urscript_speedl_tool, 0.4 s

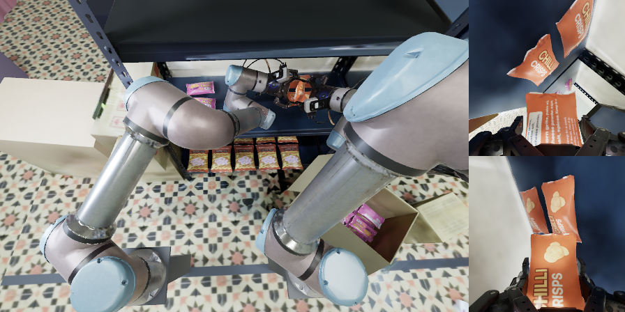R 272 613 578, -47 54 70, -22 69 -69, 76. L 286 638 599, 95 30 1, 21 -68 70, 88. Camera 747, 1 90 43, 100 -1 0

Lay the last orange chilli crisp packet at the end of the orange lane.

speedl(in_tool([0.018, 0.020, -0.002, 0.09, 0.25, -0.13]), a=5) # right
rq_move(149) # right
speedl(in_tool([-0.010, -0.037, -0.176, 0.00, 0.23, -0.06]), a=5) # left
rq_move(1) # left
